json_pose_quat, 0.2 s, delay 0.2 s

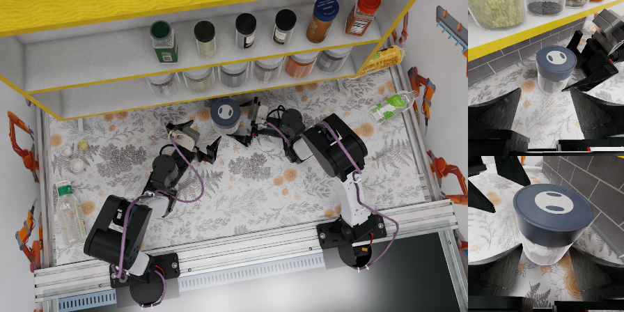R 390 -23 31, 39 92 -4, 92 -38 13, 85. L 357 67 92, 75 -66 -9, -66 -75 4, 94. Camera 36 42 1130, 22 -4 -98, -18 -98 0
{"right": {"position": [0.390, -0.023, 0.031], "rotation": [0.345, -0.575, -0.436, -0.600], "gripper": 0.085}, "left": {"position": [0.357, 0.067, 0.092], "rotation": [0.253, 0.694, -0.246, 0.627], "gripper": 0.094}}

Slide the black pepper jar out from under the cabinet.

{"right": {"position": [0.389, -0.023, 0.031], "gripper": 0.072}, "left": {"position": [0.354, 0.048, 0.079], "rotation": [0.280, 0.687, -0.255, 0.620]}}
